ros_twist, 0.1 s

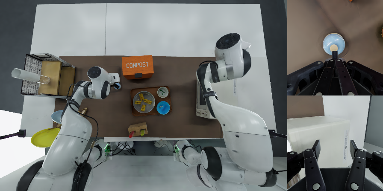R 664 -571 294, -5 -67 -74, -5 -74 68, 56. L 599 236 84, 0 -1 -100, -54 -84 0, 0. Camera 435 -17 874, 9 0 -100, 0 -100 0

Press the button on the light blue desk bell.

right_twist: {linear: {x: 0.000, y: 0.000, z: 0.000}, angular: {x: 0.00, y: 0.00, z: 0.00}}
right_gripper: {position: 0.056}
left_twist: {linear: {x: -0.001, y: 0.002, z: -0.025}, angular: {x: 0.00, y: 0.00, z: 0.00}}
left_gripper: {position: 0.000}
